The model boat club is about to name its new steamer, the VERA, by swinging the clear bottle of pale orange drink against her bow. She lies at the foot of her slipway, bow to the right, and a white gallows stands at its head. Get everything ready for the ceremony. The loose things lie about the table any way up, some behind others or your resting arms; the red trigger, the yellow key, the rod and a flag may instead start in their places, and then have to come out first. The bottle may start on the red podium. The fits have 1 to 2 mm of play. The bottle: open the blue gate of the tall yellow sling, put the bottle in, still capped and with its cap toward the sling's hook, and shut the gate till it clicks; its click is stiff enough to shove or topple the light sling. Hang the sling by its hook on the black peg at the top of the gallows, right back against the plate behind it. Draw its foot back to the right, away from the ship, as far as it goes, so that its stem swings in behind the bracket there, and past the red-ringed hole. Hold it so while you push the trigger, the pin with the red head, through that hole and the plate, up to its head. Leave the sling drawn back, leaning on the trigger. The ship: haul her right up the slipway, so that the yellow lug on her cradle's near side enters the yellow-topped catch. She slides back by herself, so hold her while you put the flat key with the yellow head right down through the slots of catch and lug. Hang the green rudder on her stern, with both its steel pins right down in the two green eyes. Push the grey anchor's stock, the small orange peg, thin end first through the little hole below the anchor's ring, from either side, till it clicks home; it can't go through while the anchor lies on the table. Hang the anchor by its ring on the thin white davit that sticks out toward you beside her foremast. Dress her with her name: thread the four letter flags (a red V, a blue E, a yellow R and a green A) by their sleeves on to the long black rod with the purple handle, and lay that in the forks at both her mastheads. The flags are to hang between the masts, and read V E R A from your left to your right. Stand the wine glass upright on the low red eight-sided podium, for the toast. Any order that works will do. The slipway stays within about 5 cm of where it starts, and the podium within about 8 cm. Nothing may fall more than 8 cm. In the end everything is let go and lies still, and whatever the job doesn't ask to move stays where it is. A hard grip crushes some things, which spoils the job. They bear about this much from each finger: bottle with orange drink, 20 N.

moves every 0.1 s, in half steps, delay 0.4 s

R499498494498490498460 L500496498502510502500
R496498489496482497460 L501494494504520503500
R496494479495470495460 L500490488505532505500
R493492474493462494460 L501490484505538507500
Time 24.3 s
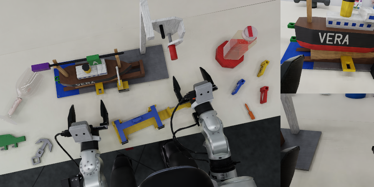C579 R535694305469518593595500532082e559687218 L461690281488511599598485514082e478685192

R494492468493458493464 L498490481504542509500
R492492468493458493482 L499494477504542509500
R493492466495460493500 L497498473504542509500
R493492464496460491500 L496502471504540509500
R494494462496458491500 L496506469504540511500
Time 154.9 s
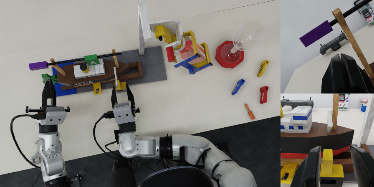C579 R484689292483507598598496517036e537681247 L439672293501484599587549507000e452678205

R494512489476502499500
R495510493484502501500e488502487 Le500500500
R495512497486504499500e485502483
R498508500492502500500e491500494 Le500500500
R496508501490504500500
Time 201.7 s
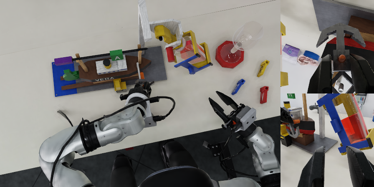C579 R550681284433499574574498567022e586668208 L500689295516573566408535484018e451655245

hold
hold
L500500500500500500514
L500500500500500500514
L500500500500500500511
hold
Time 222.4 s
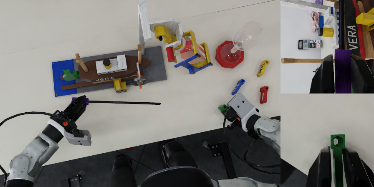C579 R564705277458580543574502567012e597639225 L462678281559527576505593463015e435645206

R527504510498506489490
R520502510500506492490
R517500508501504496490
R515500505
R515498507
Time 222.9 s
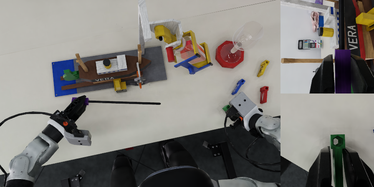C579 R568706277465584540575500566012e596638227 L462678281559527576505593463015e435645206

R512498511
R509498508
R505500503
R504500501
hold
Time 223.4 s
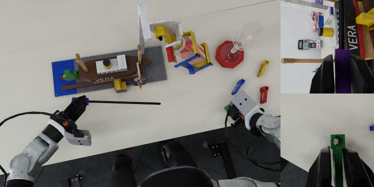C579 R569706278467585540576499565012e596638227 L462678281559527576505593463015e435645206

hold
hold
hold
R498510500498500502490
R496520499495500503490
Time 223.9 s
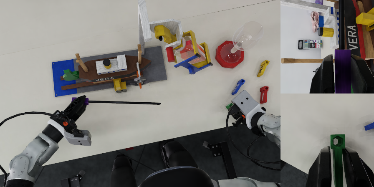C579 R570706278468585541576498564012e596638227 L462678281559527576505593463015e435645206

R497526495493500503490
R500526490494500501490
R502520488494500501490
R502514492
R501506496
R501504496
R501502496498498500514
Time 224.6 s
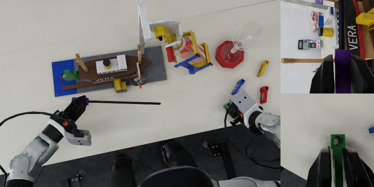C579 R569709279466585540576500565012e596640229 L462678281559527576505593463015e435645206

R500502498498498500514
R500502498500500500511
hold
hold
R499498504
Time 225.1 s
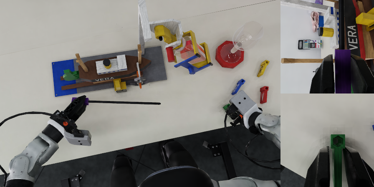C579 R570710278465585539576501565018e596640229 L462678281559527576505593463015e435645206

hold
R502490498
R506482493
R509468487
R503454495
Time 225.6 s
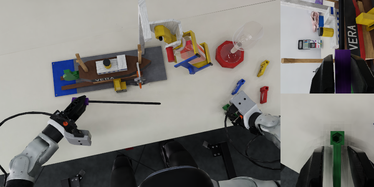C579 R570710278466586539576501565024e596640229 L462678281559527576505593463015e435645206

R506450501507506504510
R511452506511514504510
R517460506511526504506
R523466507511534504500
R528474504511540504500
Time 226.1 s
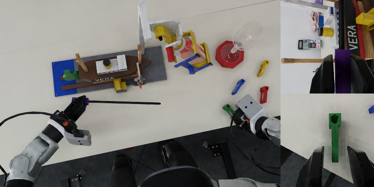C579 R574706274468587538578501563027e596636225 L462678281559527576505593463015e435645206

R531480500509542504500
R537488499508542502500
R541494500506544501500
R547504499506544501500
R549512502504544501500
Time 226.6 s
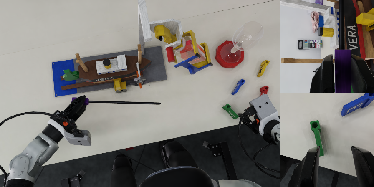C579 R579699276476581553590498543034e596637215 L462678281559527576505593463015e435645206

R549520508504542501500
R545524509502538500500e500532500
R538524506500532500500
R523518497498520502500
R517516497498516502500
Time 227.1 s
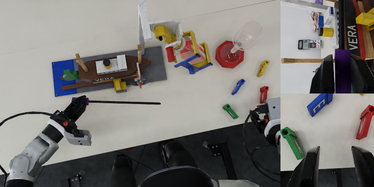C579 R588698277495578563599496513034e595641210 L462678281559527576505593463015e435645206

R513514505500514502500
R513512509499514504500
R513512505499514504500
R511512504500514502500
R511510506500512502500
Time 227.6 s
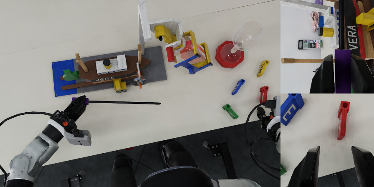C579 R595701280507576564600496493034e595646211 L462678281559527576505593463015e435645206

R509510506499512504500
R506508501500508502500
R502504498
R501502496
hold
